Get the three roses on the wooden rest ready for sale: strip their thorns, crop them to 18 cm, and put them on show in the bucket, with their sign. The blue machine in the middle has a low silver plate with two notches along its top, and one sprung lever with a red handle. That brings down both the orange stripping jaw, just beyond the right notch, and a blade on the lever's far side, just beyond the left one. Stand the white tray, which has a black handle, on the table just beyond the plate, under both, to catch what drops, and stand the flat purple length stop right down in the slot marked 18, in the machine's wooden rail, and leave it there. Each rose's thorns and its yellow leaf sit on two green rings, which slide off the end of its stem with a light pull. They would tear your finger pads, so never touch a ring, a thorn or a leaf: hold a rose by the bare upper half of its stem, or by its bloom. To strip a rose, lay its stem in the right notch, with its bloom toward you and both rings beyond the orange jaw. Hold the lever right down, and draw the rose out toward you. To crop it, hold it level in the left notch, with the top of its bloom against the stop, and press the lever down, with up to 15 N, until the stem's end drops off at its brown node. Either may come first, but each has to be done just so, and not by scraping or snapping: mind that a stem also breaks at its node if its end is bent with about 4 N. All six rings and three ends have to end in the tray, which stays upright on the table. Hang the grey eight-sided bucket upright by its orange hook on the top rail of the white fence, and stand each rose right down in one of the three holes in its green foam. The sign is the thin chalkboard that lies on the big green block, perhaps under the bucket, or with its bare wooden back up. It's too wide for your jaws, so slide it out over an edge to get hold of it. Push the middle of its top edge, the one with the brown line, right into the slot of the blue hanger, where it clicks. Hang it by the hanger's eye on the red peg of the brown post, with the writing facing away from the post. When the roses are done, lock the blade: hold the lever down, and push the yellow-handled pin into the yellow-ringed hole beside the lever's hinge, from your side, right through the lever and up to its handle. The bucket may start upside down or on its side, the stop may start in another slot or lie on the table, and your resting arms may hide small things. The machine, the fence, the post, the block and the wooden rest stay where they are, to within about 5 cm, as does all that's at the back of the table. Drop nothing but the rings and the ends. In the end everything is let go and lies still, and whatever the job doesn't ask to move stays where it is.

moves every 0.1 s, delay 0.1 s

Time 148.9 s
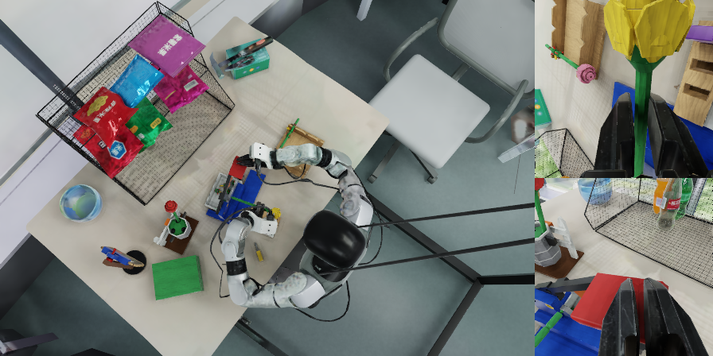C574 R476783346407536503503499600008e558784343 L500803309541571558488567427009e483787242

R499491505 L505475488508487484493e503497470
R499492503 L500478489509485486493
R499494502 L494482490510484487493
R500496501 L490481490511483488493
R500498500 L486482490511483488493
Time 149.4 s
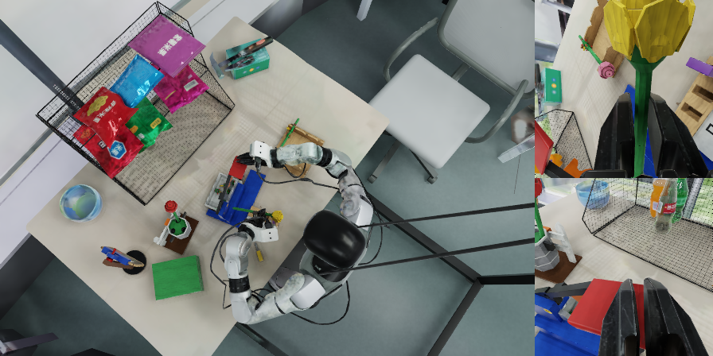C574 R475782347406534504504500600008e558784343 L500795304541554574519574436009e486787230

L484482490510483488493
L479483491510483488493
L476484491510483489493
L472485492510482489493
L469486492510482489493
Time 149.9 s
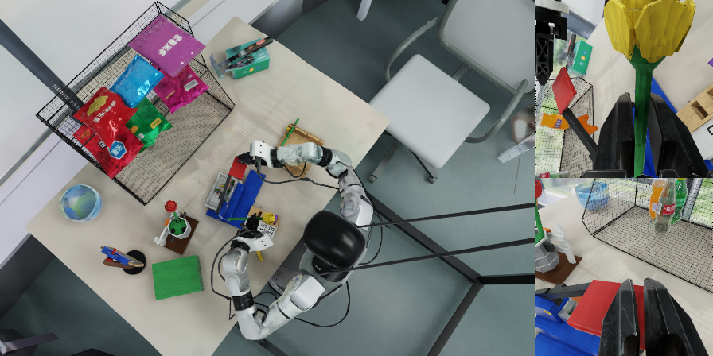C574 R476781347406534505505500600008e558784343 L493789300529535589548575455009e491788220

L464487492509482488493
L461488492509482488493
L460487492509482487493
L460488492509482487493
L460487491509481487493
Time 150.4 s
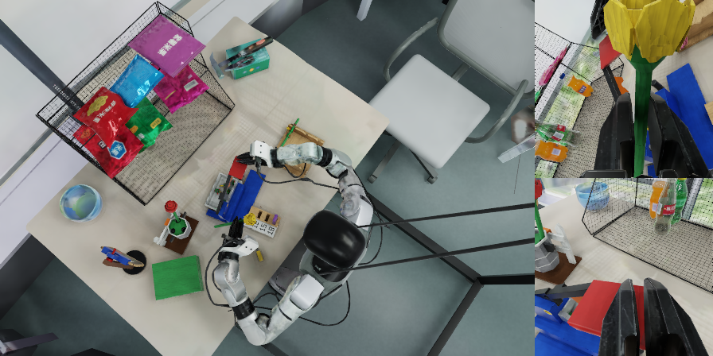C574 R476781347406534504505500600008e558784343 L478783298510519598570569480009e494790217

L461487491508481487493
L463486490508482487493
L465486489508482486493
L467485489508482486493
L469485489508482487493
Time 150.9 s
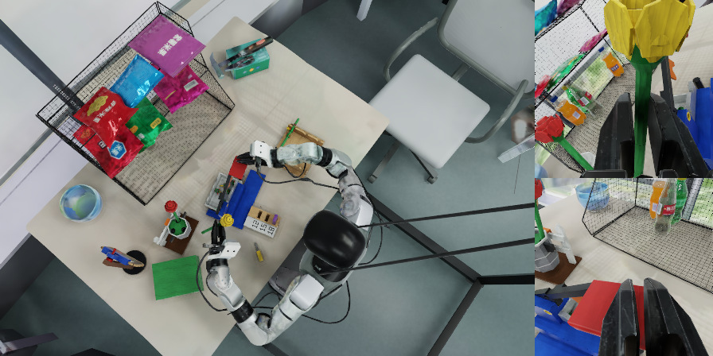C574 R476781347406534504505500600008e558784343 L463777295486507599584554508009e495790217

L472486489508482487493
L473485490508482487493
L473486491508482487493
L473488492508482488493
L471492492508482488493
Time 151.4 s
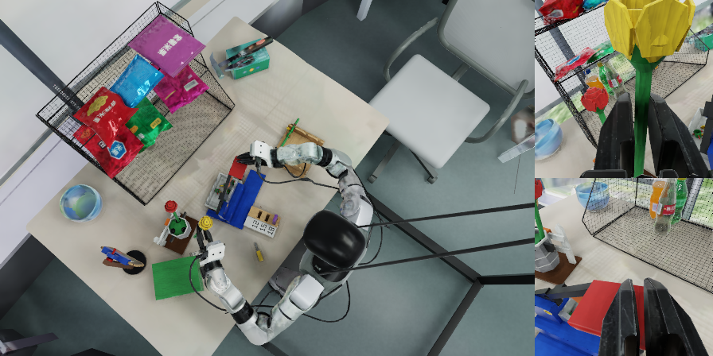C574 R476781347406534504505500600008e558784343 L451770293461500592587534537009e493790219

L470495493508483487493e493498507
L467498494507483487493e491498510
L465502495506482486493
L463505497507482486493
L461508498507482486493
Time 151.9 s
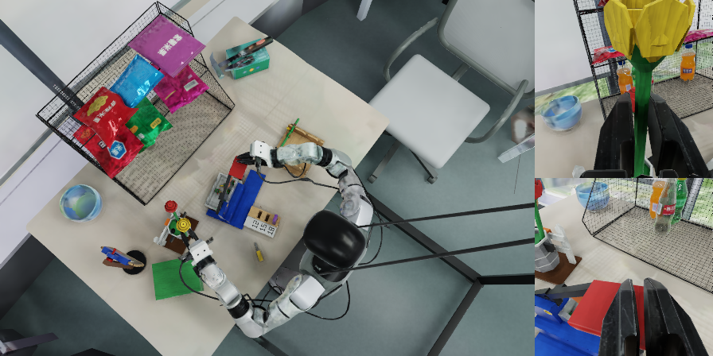C574 R476781347406534504505500600008e558784343 L437766292439497579579512561009e490790225

L461510499506483487493
L465510499504485488493
L471510499503488490493
L476509498502491493493
L481508499501492495493
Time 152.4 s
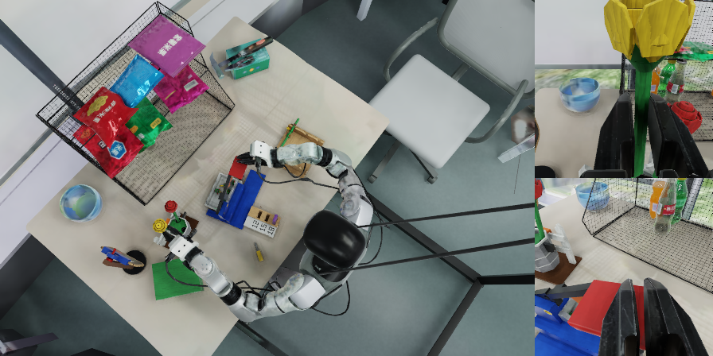C574 R476781347406534504505500600008e558784343 L423768292425502566566492575009e486790234

L485506499500493496493
L488503499500495498493
L489502499500496498493
L490502500500496498493
L491501501501496499493
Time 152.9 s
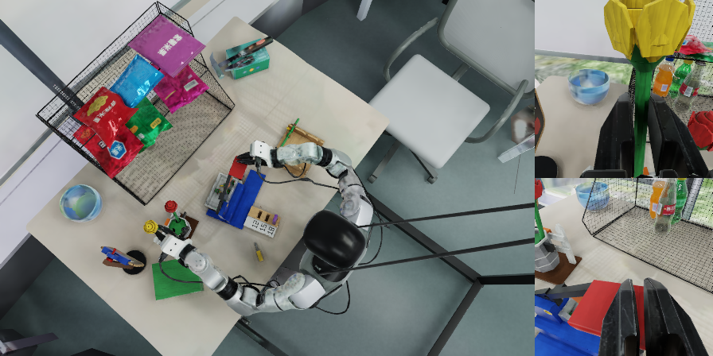C574 R476781347406534504505500600008e558784343 L418769292420505560559487580009e484789238

L491502500500496499493
L494501500500497500493
L497499499
L499498500
L499497500
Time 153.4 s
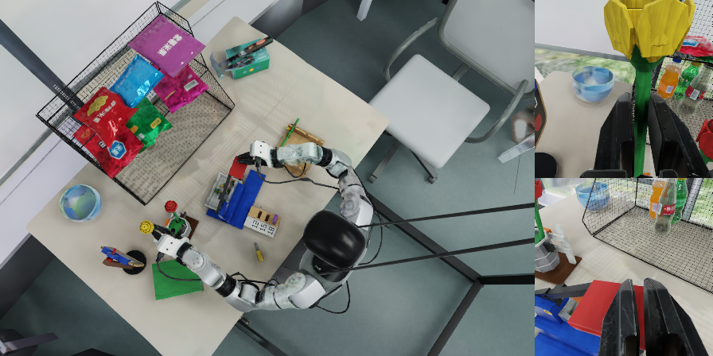C574 R476781347406534504505500600008e558784343 L415770292419507558556484581009e484789240

L499498500
L500497500
L500498501
L501498501
L501498501
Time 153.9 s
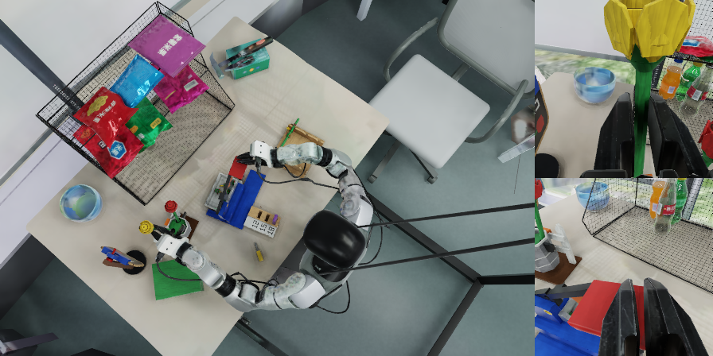C574 R476781347406534504505500600008e558784343 L415770292418506557556485582009e484789240

hold
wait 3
L500503500
L500506500
L501509501
L501511501499500499493
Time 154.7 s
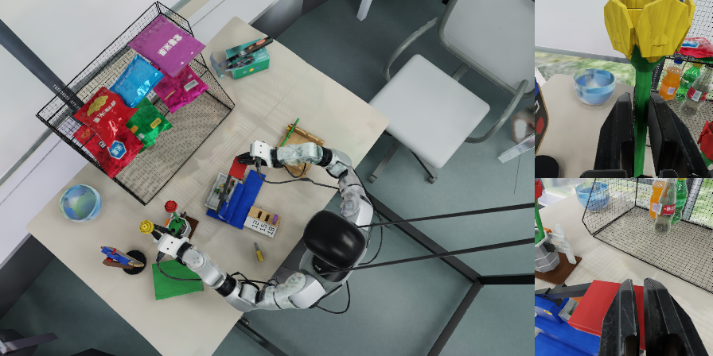C574 R476781347406534504505500600008e558784343 L415771293418506557556486582009e484789240

L501511501
L501509501
L501510501500501499493
L501510501
L501511501499500499493
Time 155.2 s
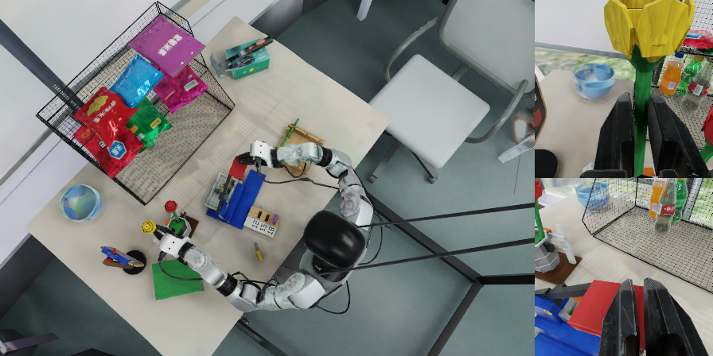C574 R476781347406534504505500600008e558784343 L416774293418506558556486581009e485791240

L501512501
L501512500
L501511500500500498493
L500509500
L500506500
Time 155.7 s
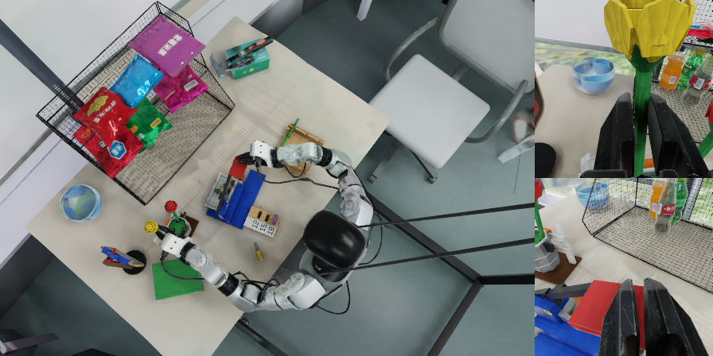C574 R476781347406534504505500600008e558784343 L416778293418508557556486582009e486792239

L500505500
L500504499
L500504499
L500504499
L500503499
L500502500
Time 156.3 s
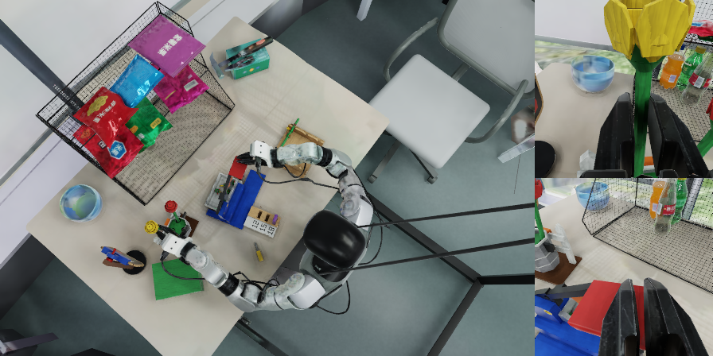C574 R476781347406534504505500600008e558784343 L416779293418508557556486582009e486793239

hold
hold
L501510501
L502518502
L503523503
L503524504
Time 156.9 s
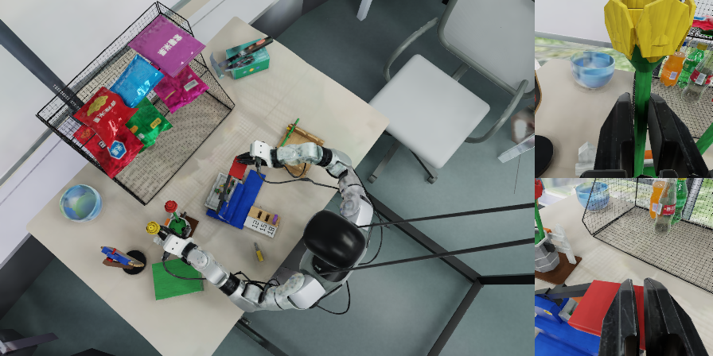C574 R476781347406534504505500600008e558784343 L417784294418509557555485582009e487795240

L502518503
L502514503
L501508502
L501506502
L501503501499500501523
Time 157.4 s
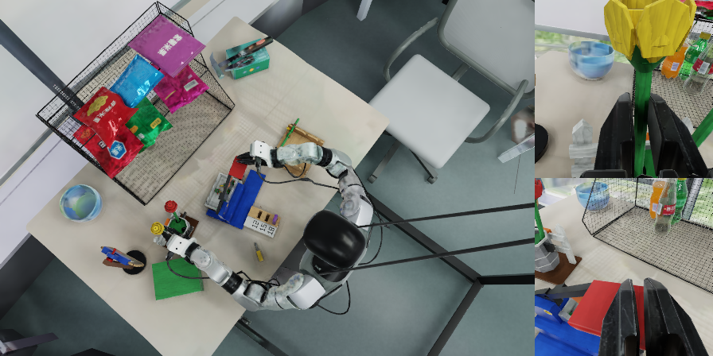C574 R476781347406534504505500600008e558784343 L417790294418509557556485582009e489797240

L501502501499500500523
L501501501499501500517
hold
hold
hold
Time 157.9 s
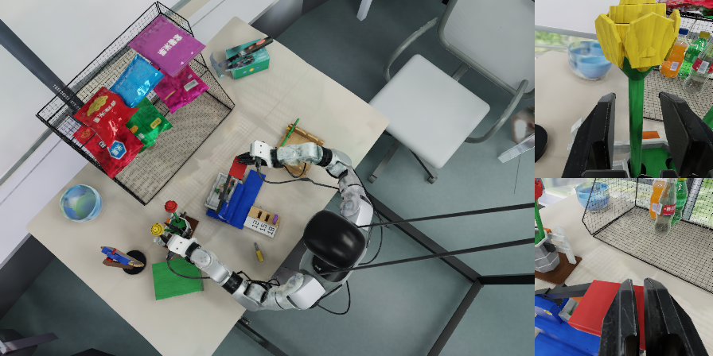C574 R476781347406534504505500600008e558784343 L418790294419508557556485582030e490798239

hold
L512500493
L523498485
R511498510506497495500 L532493485501503503500
R522496520512494490500 L534487489503506506500
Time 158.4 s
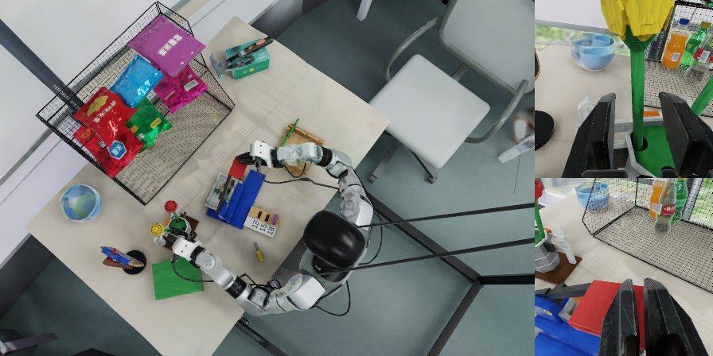C574 R476781347406534503503499600008e560782344 L424792291419510558557487581030e493800235

R519498519511496491500 L522488495503505505500
R520505519510495490500 L520487502504509508500
R524508520512493489500 L522489507504513510500
R521505521511496491500 L518493504503510509500
R520510518511495492500 L519492505503511509500
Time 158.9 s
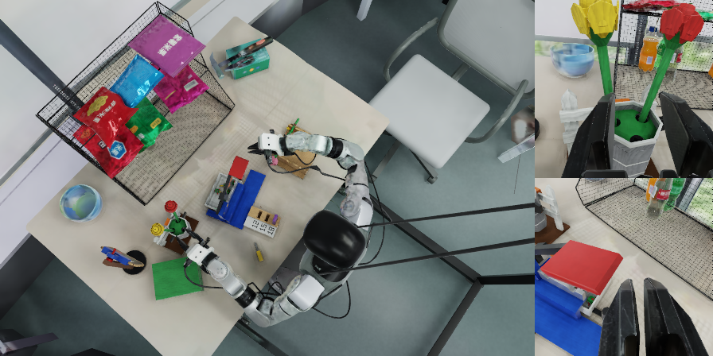C574 R486780356412547503492480598008e567773346 L435790291428501569569490572030e498802228

R524517519511494490500 L522493507503513510500
R523514520512496491500 L519496505502511508500
R522518517511496491519 L519495506503511509500
R524524516512495490519 L521495506503512509500
R524524517512496491511 L520497505503511508500
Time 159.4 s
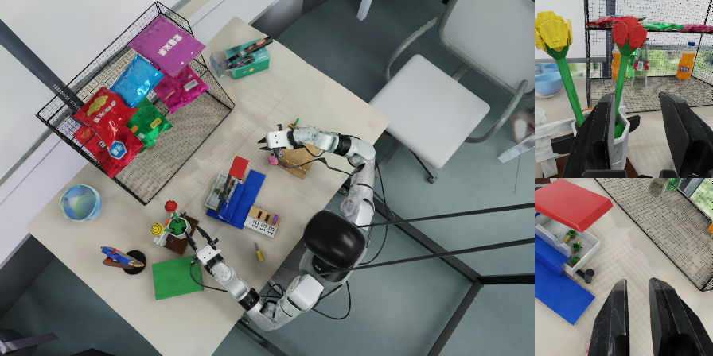C574 R496788362419558503480468593025e575769346 L444787294443489581582497558030e501803226

R522525515513495491500 L522498505502512509500
R523528515515494489500 L525498507503514510500
R518522512512496491500 L519499505502511508500
R515518511513495490500 L520499505502512508500
R516517511514494489500 L524499506502514509500
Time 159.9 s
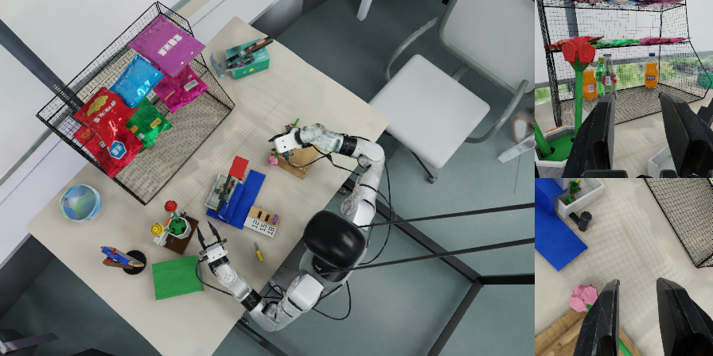C574 R503797365426567506467456584025e580768344 L453786296461481590591507541030e503804225

R518518513518493486500 L530499508503517511500
R517516512518493485500 L531499508503517511500
R518518512518493484500 L532498508504518511500
R518518513519492485500 L532497509504518512500
R521523514519492485500 L532498509504518512500
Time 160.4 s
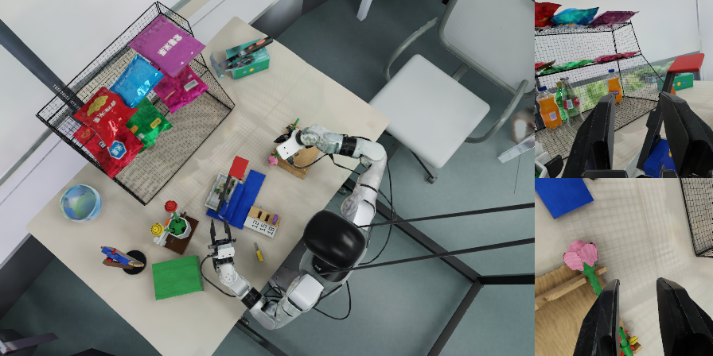C574 R509804368439577515448445565025e581767344 L467785300491472596596522516030e503805227

R523527515519492485500 L532499508503518512500
R526533516519492485500 L532499508503518511500
R527535516519492485500 L532499508503518511500
R520524512513495490500 L521500505502511507500
R512511508507498494500 L521500505502511507500
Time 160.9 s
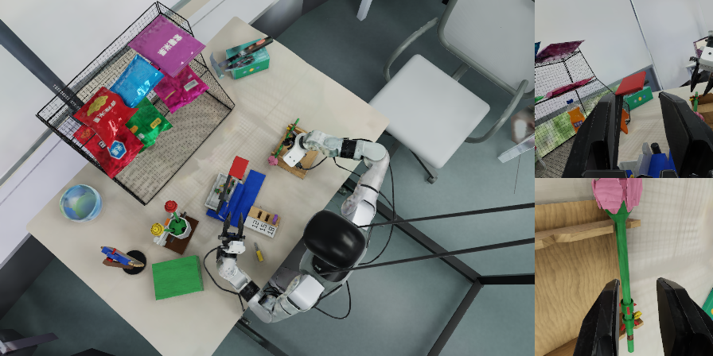C574 R517816372451582528430443543025e582767344 L480784303521469593592538492030e501805232

R506503506503500498500 L524500507502514508500
R506502505 L528499508503516509500
R505501505 L525500507503514508500
R506502506501502498500 L521500505502512507500
R504501505 L513500503502508504500
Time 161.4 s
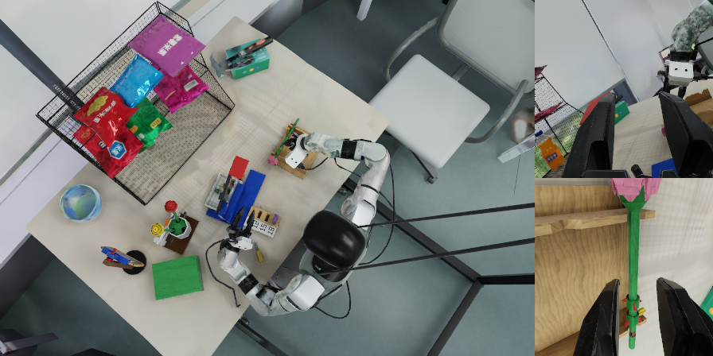C574 R517817372451582529429443541025e583767343 L490784305543471585583551476030e499805236

R503501503 L510501502501506503500
L510500502502505502500
L510499503502506502500
L509499503502506502500
L508499503501505502500
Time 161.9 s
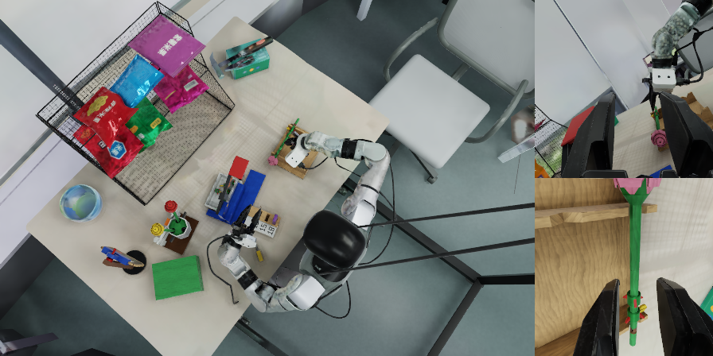C574 R518817373452583529429444542025e583767343 L494784306552473581577556469030e498805239

L508499502501505502500
L508499502501505502500
L506499502502503501500
L503499501
hold
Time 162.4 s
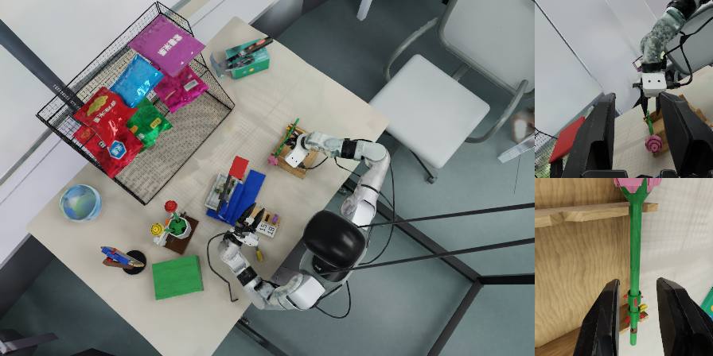C574 R518817373452583529429444542025e583767344 L497784307557474578573559466030e497805241

hold
hold
R496507503
R492515506
R489520508
R489519509
